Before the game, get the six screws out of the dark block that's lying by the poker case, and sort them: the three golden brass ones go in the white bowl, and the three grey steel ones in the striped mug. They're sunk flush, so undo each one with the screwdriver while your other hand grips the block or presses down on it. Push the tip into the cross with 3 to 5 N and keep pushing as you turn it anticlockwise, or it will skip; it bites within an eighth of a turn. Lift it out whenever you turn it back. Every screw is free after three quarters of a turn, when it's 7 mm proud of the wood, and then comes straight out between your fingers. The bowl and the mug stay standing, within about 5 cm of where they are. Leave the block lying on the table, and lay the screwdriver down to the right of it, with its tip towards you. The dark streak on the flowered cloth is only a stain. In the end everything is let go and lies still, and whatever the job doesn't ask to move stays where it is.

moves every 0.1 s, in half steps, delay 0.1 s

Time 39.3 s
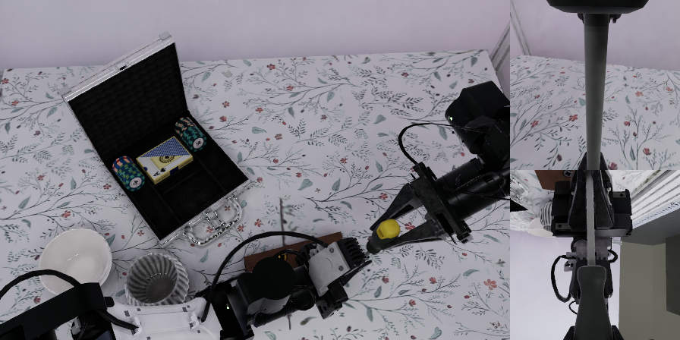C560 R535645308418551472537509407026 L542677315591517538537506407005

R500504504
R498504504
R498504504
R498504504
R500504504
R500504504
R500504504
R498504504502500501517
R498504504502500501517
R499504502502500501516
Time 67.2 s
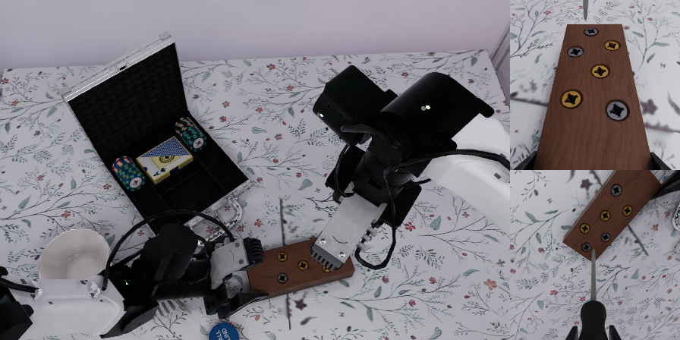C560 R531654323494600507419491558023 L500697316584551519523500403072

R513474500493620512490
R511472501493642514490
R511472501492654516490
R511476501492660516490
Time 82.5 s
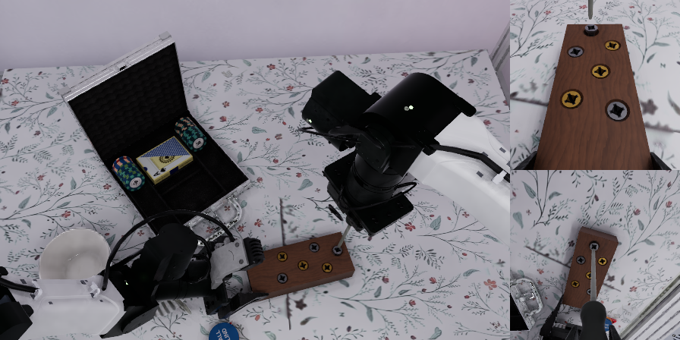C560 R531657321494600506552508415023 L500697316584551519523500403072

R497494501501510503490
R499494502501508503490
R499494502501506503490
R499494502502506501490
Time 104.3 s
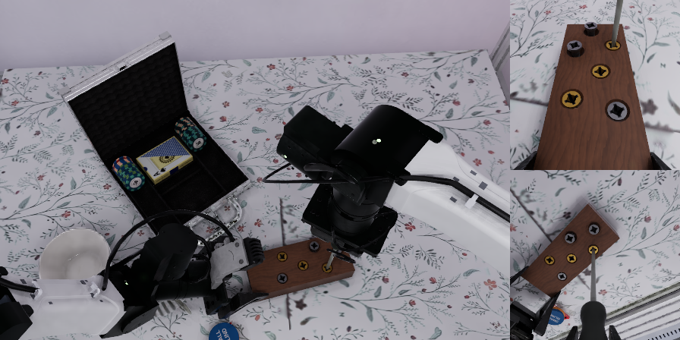C560 R526662313496600502592505461023 L500697316584551519523500403072

R508524506503314495490
R506524510503308495490
R503524511501304494490
R502524513501300494490
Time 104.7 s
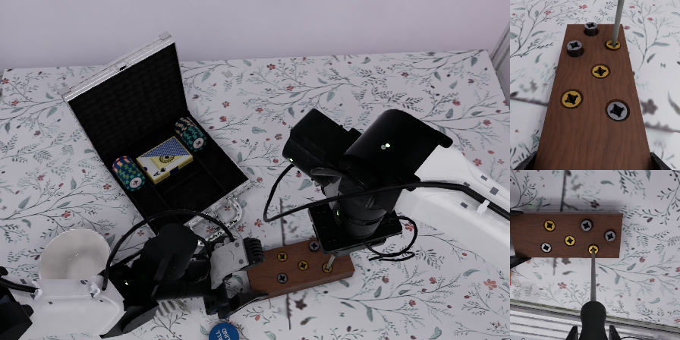C560 R528661313496600502593503537023 L500697316584551519523500403072

R501524514501294494490
R499524515501290494490
R496524516501286494490
R493524517501280494490
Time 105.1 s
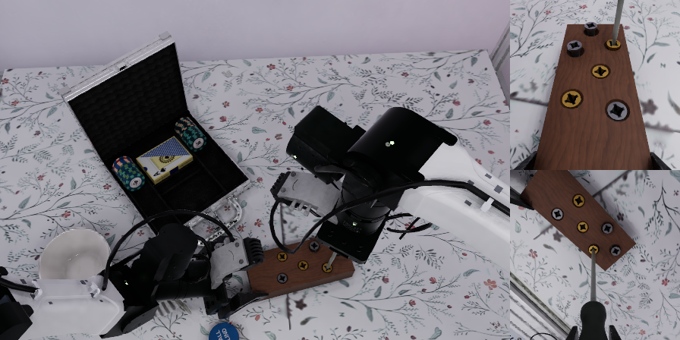C560 R528661314497600501541500591023 L500697316584551519523500403072

R491522518501276494490
R489522517500270491490
R487522516500266491490
R488524514500310491490
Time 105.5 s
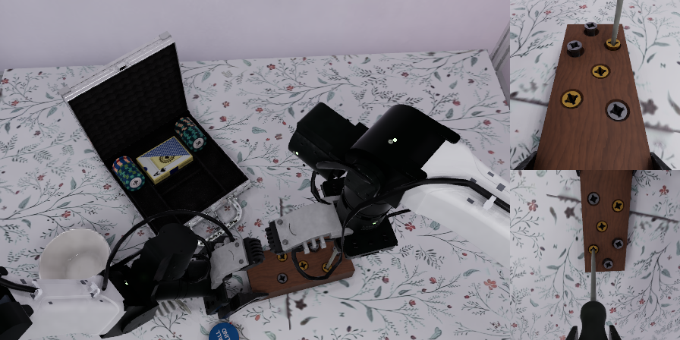C560 R528661316499600502465498594023 L500697316584551519523500403072

R489524512498356495490
R494502508503400499490
R495480504506440505490
R500462500508468511490
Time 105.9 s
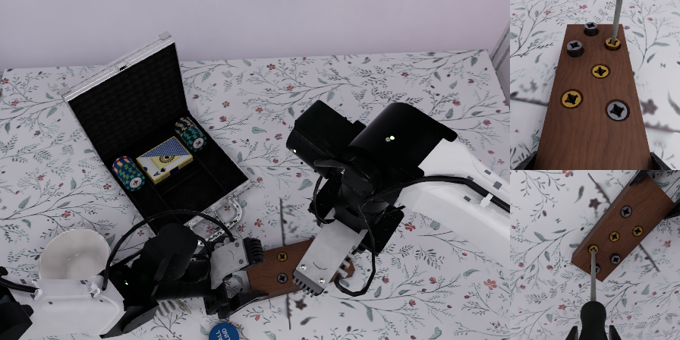C560 R527661316500600504417498556023 L500697316584551519523500403072

R502444496512482515490
R504444497509518518490
R504446497506550519490
R504456497500598518490
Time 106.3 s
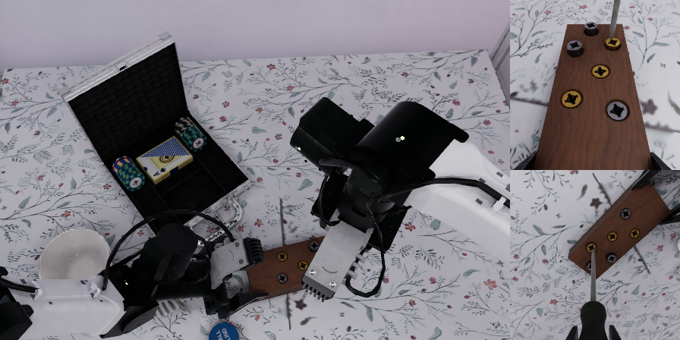C560 R527658316497600506415494552023 L500697316584551519523500403072

R503466499492632519490
R504462500492658520490
R506460501492670520490
R506462501492678520490
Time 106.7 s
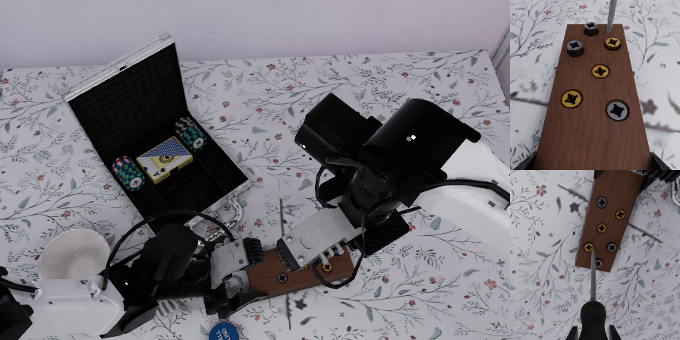C560 R528655316495600506457492590023 L500697316584551519523500403072

R508464502491680518490
R510468503491682518490
R507472504491682518490
R507480504491684518490
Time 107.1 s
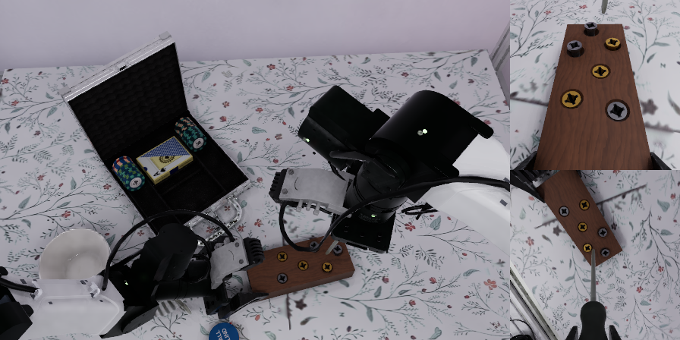C560 R529652315493600507538496593023 L500697316584551519523500403072

R507484504491684518490
R498496504491682518490
R492504503489682517490
R485514503487682516490
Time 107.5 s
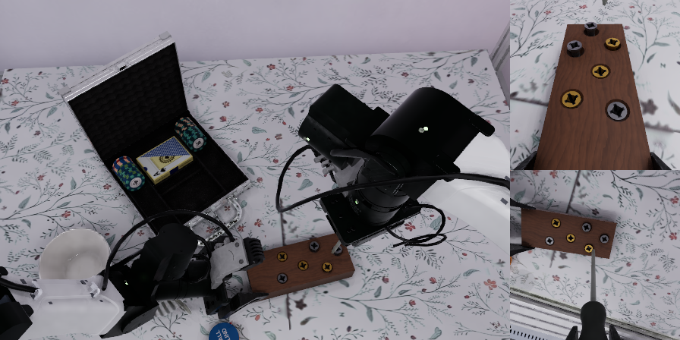C560 R530651315493600507594504533023 L500697316584551519523500403072

R479520500487680516490
R476522499487680516490
R475524496487680516490
R481520497489632512490
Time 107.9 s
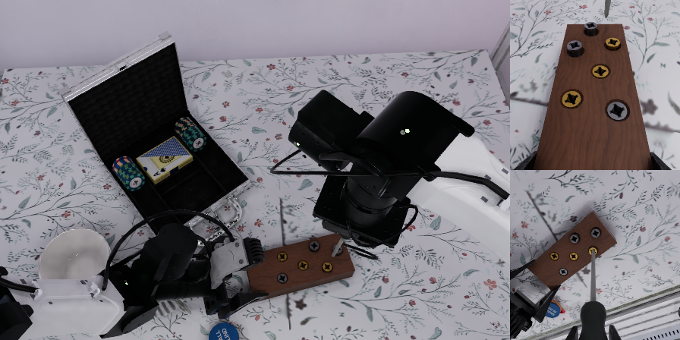C560 R528654314494600507587508452023 L500697316584551519523500403072

R486514497491584509490
R489506499495544506490
R492502498495522504490
R494500499496512503490
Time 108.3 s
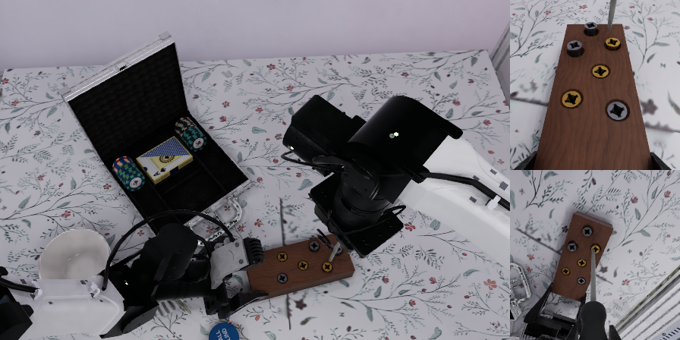C560 R526656314495600507558509419023 L500697316584551519523500403072

R494500499496506503490
R494500499
R495496497
R495496497
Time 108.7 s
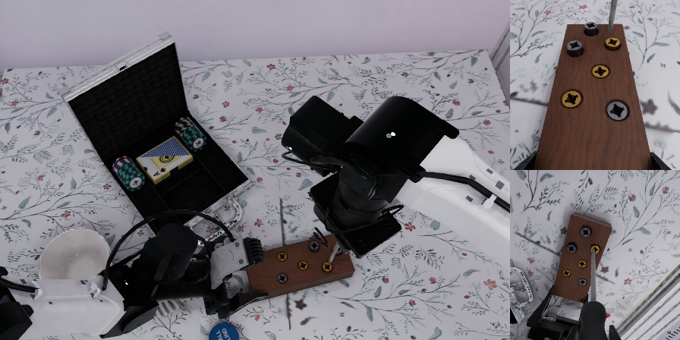C560 R526657314495600506555508417023 L500697316584551519523500403072

R495496497
R495496497
R495496497
R495496497
R495496497
R496496500
R497496501
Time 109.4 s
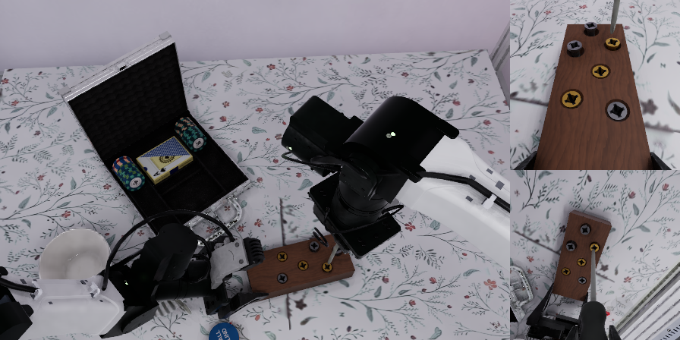C560 R526657314494600505555508417023 L500697316584551519523500403072

R497496501
R497496501
R499496502
R499496502
R499496502
R511476506506502501490
R519456510512502502490
R520460508511502501490
R519468508509502500490
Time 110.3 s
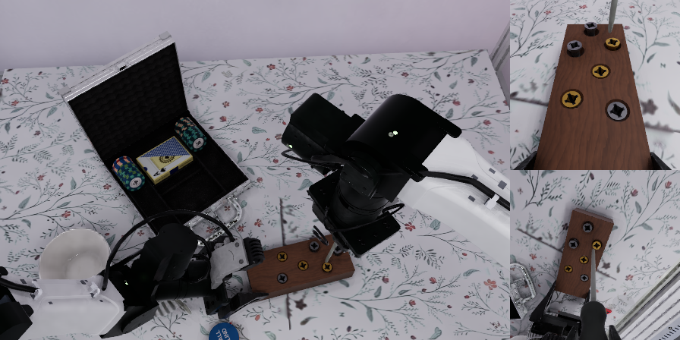C560 R525656314493600506555509417023 L500697316584551519523500403072

R512484502505500498490
R506496501503500499490
R500504500501498498490
R498514499498498499490
R501514498
R501514498
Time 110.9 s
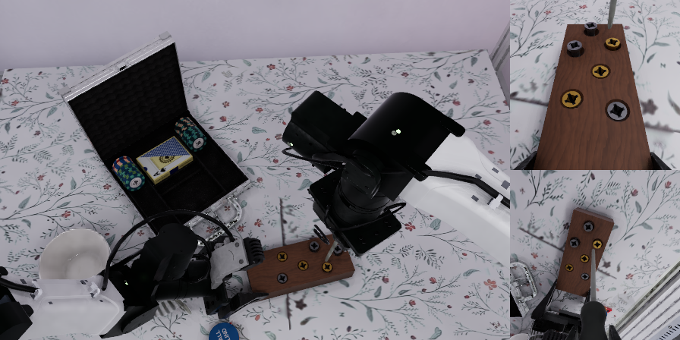C560 R525655314493600506555509417023 L500697316584551519523500403072

R501512498
R501510498
R501510498
R501508498
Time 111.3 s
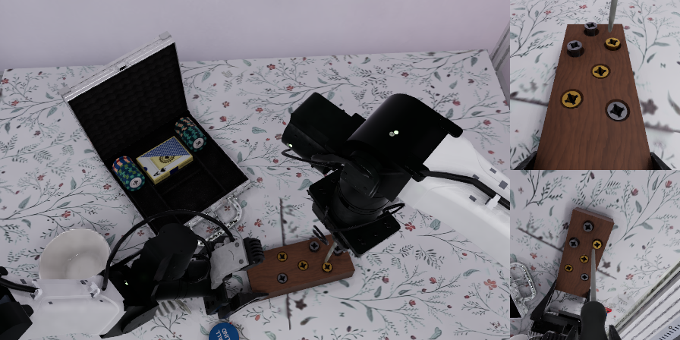C560 R525656314493600506555509417023 L500697316584551519523500403072

hold
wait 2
R500514500497500496490
R499524502495500493490
R498532504493500492490
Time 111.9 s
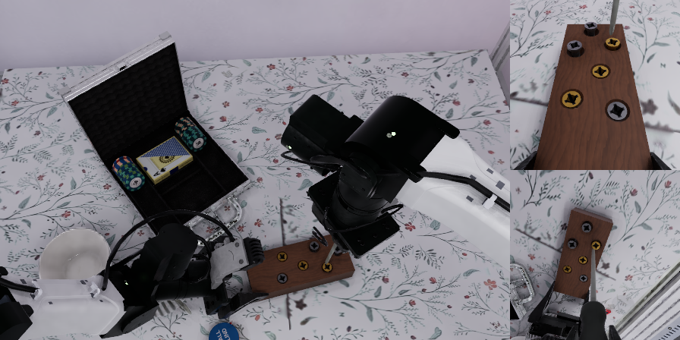C560 R525657314494600505555508417023 L500697316584551519523500403072

R498534504493500492490
R498530504495500493490
R498528504495500493490
R499528502495474493490
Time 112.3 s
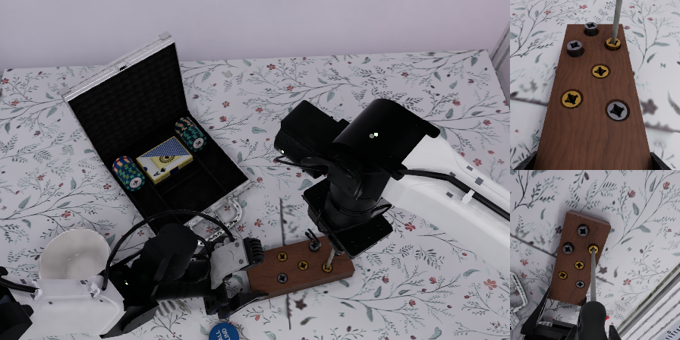C560 R525661314497600503555504417023 L500697316584551519523500403072

R500528500497450494490
R503528499497402494490
R505528498498366495490
R507528499500340496490
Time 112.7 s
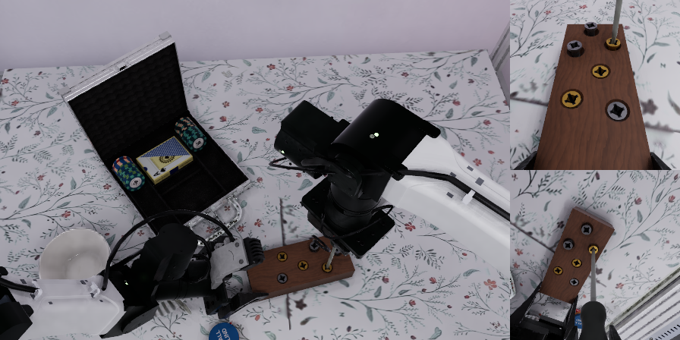C560 R525660314496600502573504432023 L500697316584551519523500403072

R509528500502326496490
R507528504503320495490
R508528506503316495490
R506526510503312495490
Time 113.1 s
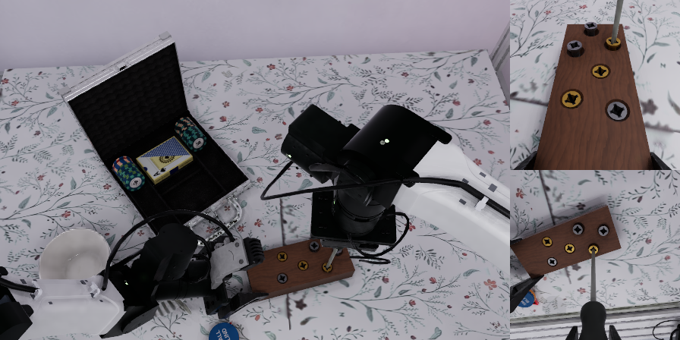C560 R527660313495600502600505501023 L500697316584551519523500403072

R505526512501310494490
R502524513501306494490
R500524513501302494490
R499524515501300494490
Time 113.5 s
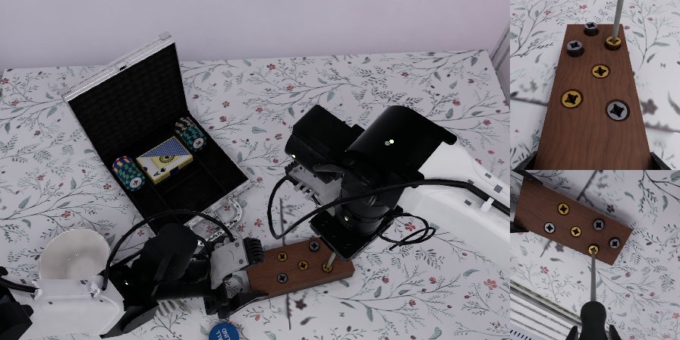C560 R528660314497600501569502573023 L500697316584551519523500403072

R496524516501296494490
R493524517502294492490
R491524518502290492490
R490524515501336494490
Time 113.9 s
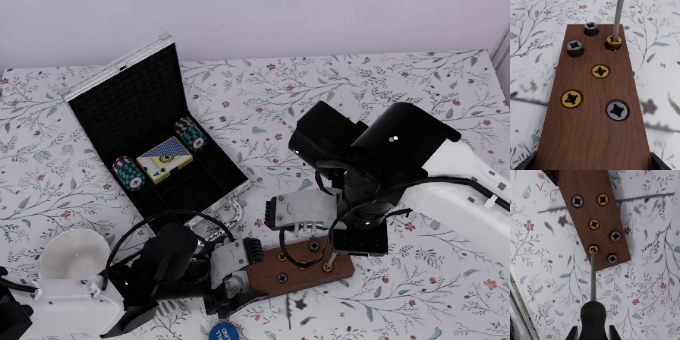C560 R528660315498600501496499600023 L500697316584551519523500403072

R491524513498382495490
R495502509503426499490
R497480505506460505490
R501464503510478512490
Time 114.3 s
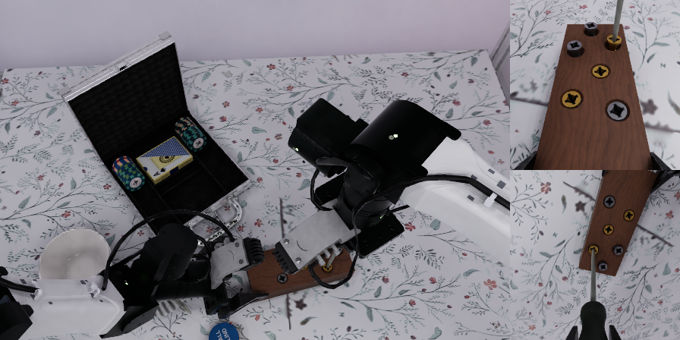C560 R528660316499600502445498583023 L500697316584551519523500403072

R503446499512488515490
R501440498512520520490
R499438497509552521490
R491448500504598522490
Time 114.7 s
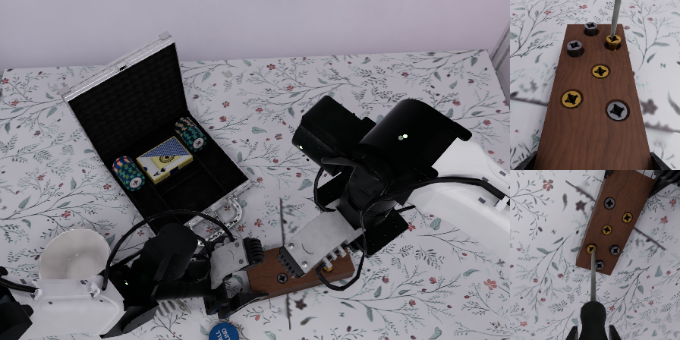C560 R528657316497600505443494582023 L500697316584551519523500403072

R482460504497632523490
R472464506494654524490
R469468507492666523490
R472480506489672521490
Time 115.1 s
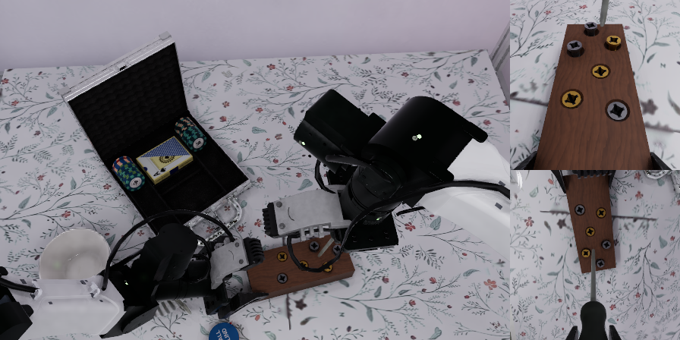C560 R526653316491599508495492600023 L500697316584551519523500403072

R475486505487676520490
R483486507487678520490
R489482508489682521490
R492492507487682520490
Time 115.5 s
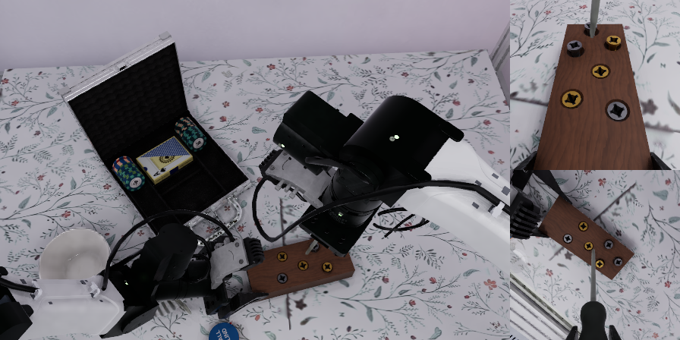C560 R521653315489599507568502574023 L500697316584551519523500403072

R489502503485684519490
R485512503484684518490
R481518501482684518490
R481522501482686518490
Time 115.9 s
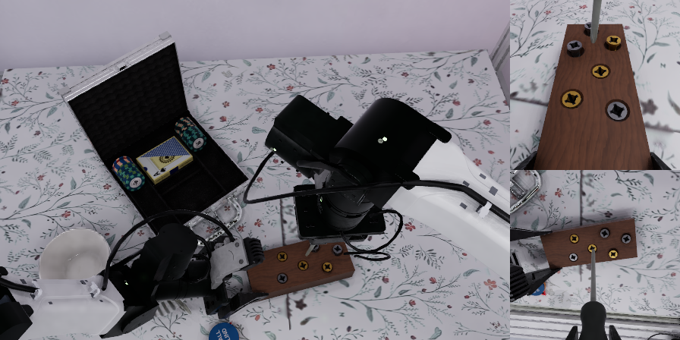C560 R520654314490599507599510500023 L500697316584551519523500403072

R479524500480686517490
R484518501486640513490
R488512501491592509490
R492504503495550504490
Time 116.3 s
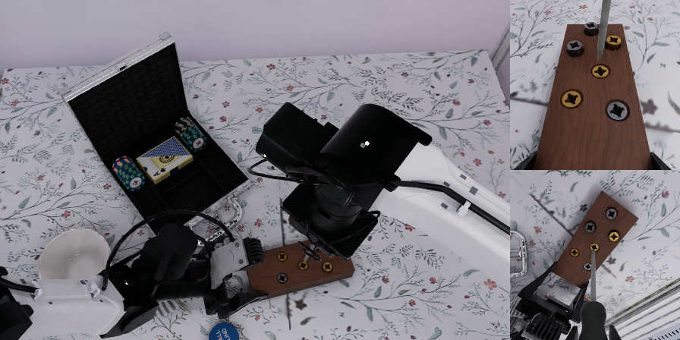C560 R518658313490599507572512432023 L500697316584551519523500403072

R496500503498526504490
R496498503499516502490
R498496504501510503490
R498496504501506503490
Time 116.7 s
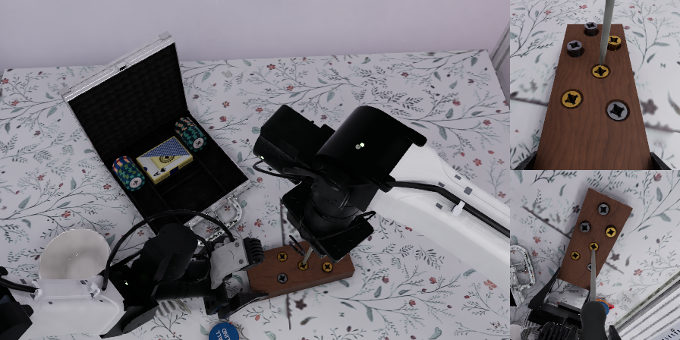C560 R517659313491599507562511422023 L500697316584551519523500403072

R498496504
R499496502
R499496502
R499496502
R499496502
R499496502
R498506504498504499490
R498514504497504496490
R497522505496504495490
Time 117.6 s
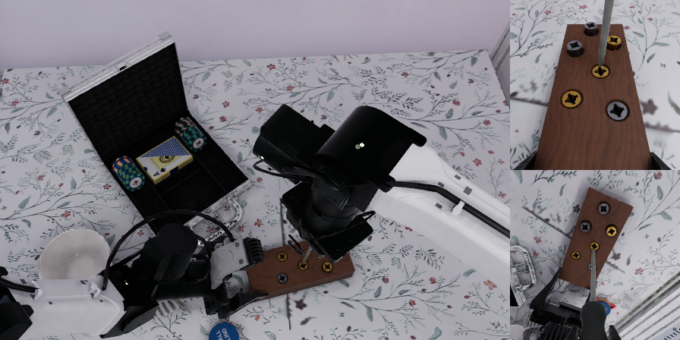C560 R517659313490599507561511421023 L500697316584551519523500403072

R497526505497504494490
R497524505497502494490
R498526504497502494490
R499522502497478494490
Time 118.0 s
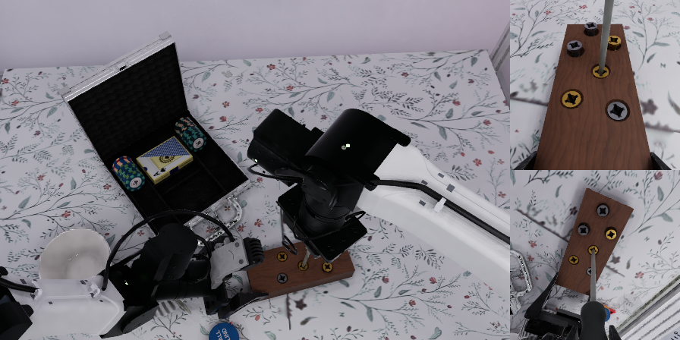C560 R516662314493600505561509421023 L500697316584551519523500403072

R500520500498452495490
R504520500502406492490
R505522498505368491490
R507520499506342492490
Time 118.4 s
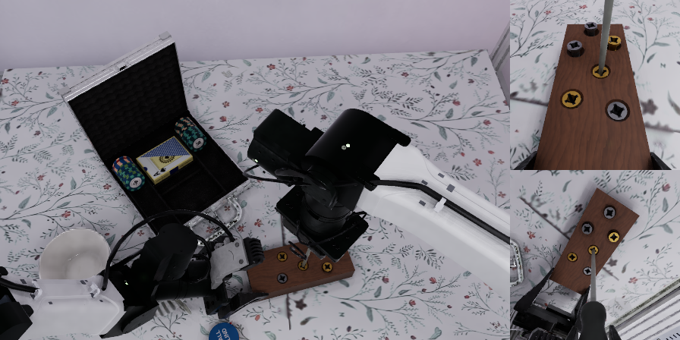C560 R517662314493600505577509437023 L500697316584551519523500403072

R509520500509326491490
R510520503511320492490
R509520505511316492490
R506520510512314490490
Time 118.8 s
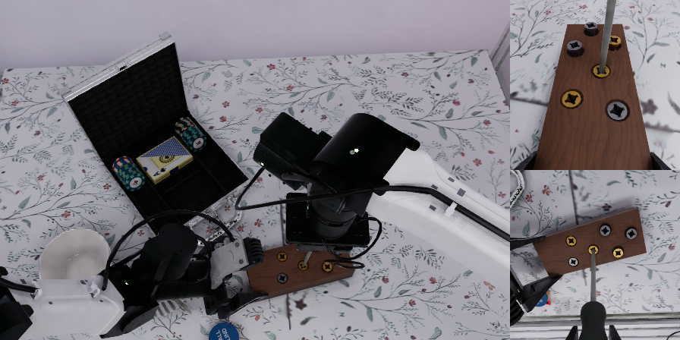C560 R518662313492600504599508507023 L500697316584551519523500403072

R503520511510310489490
R501520514511306488490
R499520515511304488490
R498518517511300488490
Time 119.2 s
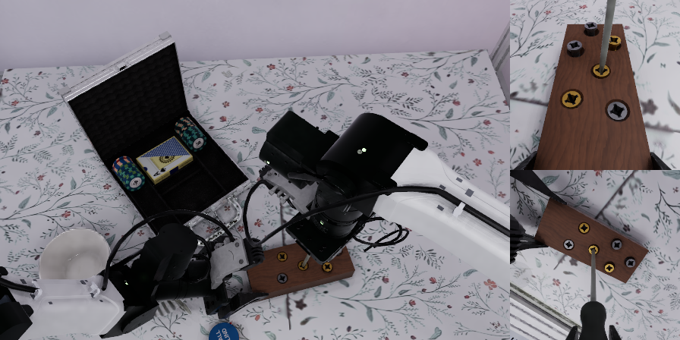C560 R519661314493600503565503576023 L500697316584551519523500403072

R496518516511296488490
R493518517511292488490
R492518516512290486490
R490518515512286486490
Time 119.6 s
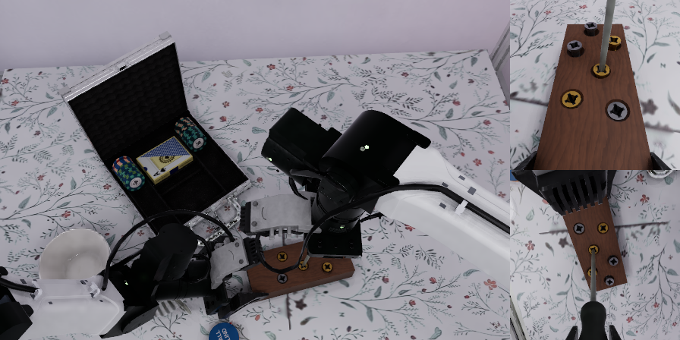C560 R519661315494600504491496599023 L500697316584551519523500403072

R488518514512284486490
R489518512508330489490
R490520511505376491490
R494498508505422498490
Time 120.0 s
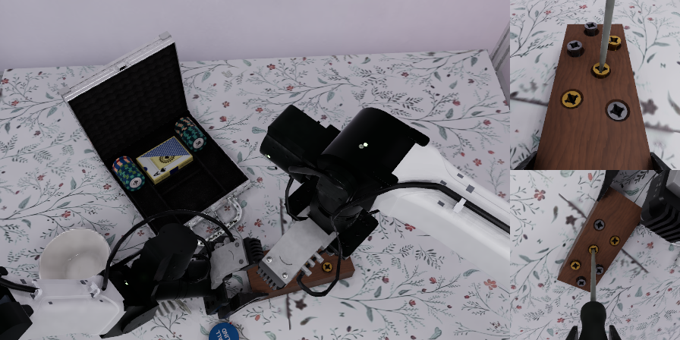C560 R518661316496600506423493564023 L500697316584551519523500403072

R498478504507458504490
R500458500509478509490
R503440499512486515490
R504440497509520518490
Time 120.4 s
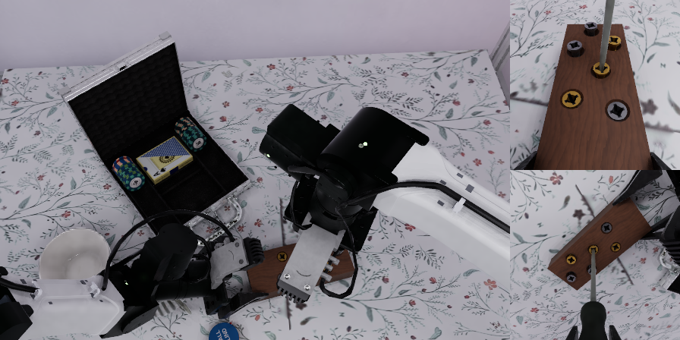C560 R518660316496600506410493544023 L500697316584551519523500403072

R505440498505552521490
R504448500498600521490
R504456502491636522490
R505458503488660523490
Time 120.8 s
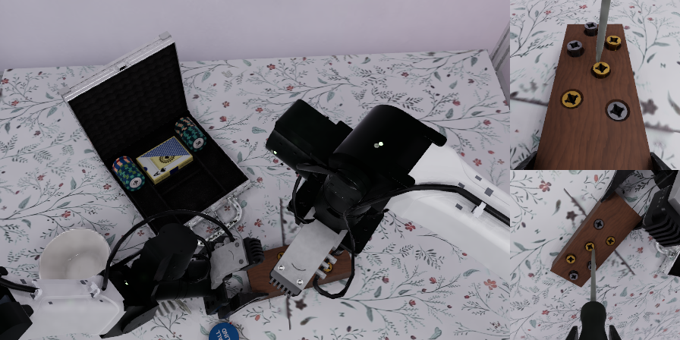C560 R519657316493599508423489563023 L500697316584551519523500403072

R507456504486672522490
R510462503486678522490
R511466501484682521490
R510474503485684519490
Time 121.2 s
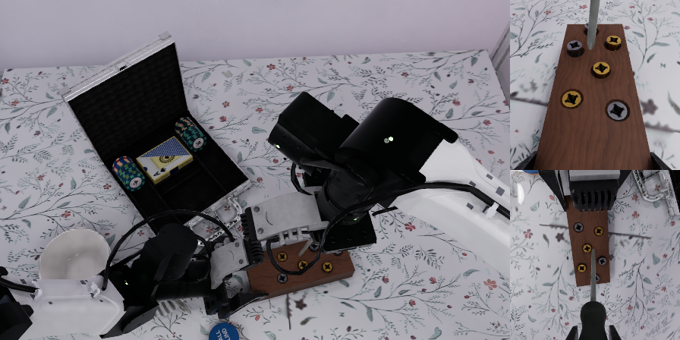C560 R519653316490599508490491599023 L500697316584551519523500403072

R509474505485684519490
R508476506487686520490
R508480506487686520490
R502492505485686519490
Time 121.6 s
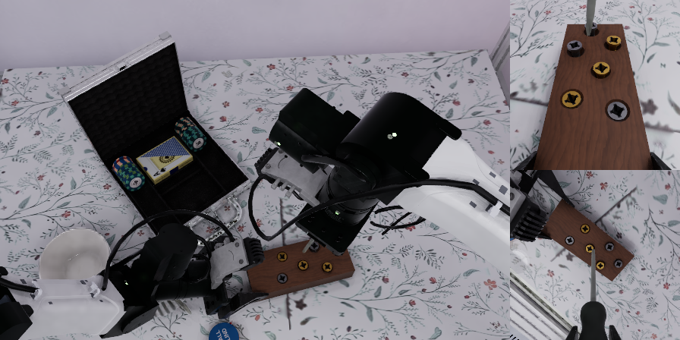C560 R520652315489599507567502574023 L500697316584551519523500403072

R493502505485686519490
R486514504484686518490
R481518501482686518490
R479522500482686518490
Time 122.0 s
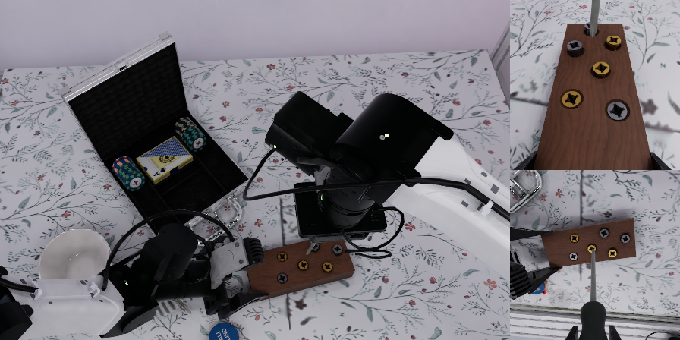C560 R520653314490599508599510501023 L500697316584551519523500403072

R478526500480688517490
R484520501486640513490
R488512501491594509490
R495504502497552505490
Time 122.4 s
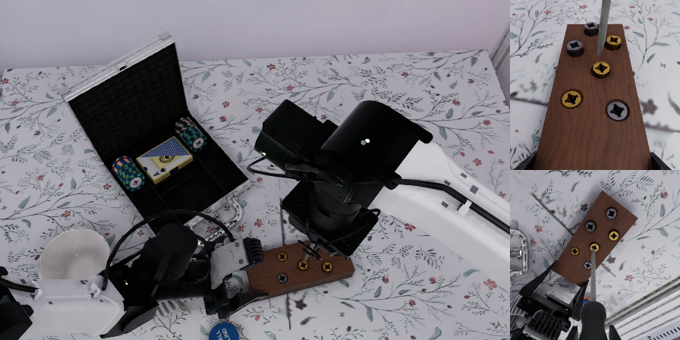C560 R518657313491599507573512432023 L500697316584551519523500403072

R496500503498528504490
R496500503499516502490
R499498502499510502490
R498498504501506503490
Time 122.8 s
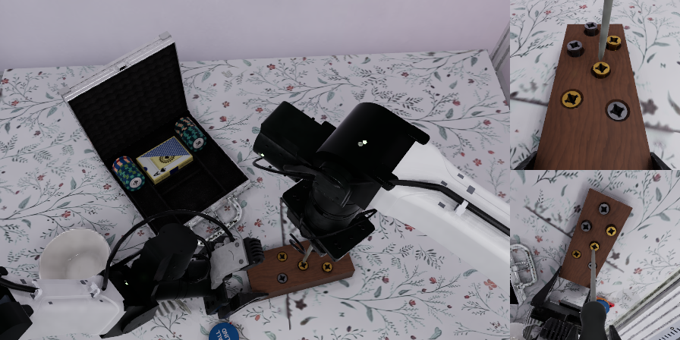C560 R517657313491599507562512422023 L500697316584551519523500403072

R499496502
R499496502
R499496502
R499494502
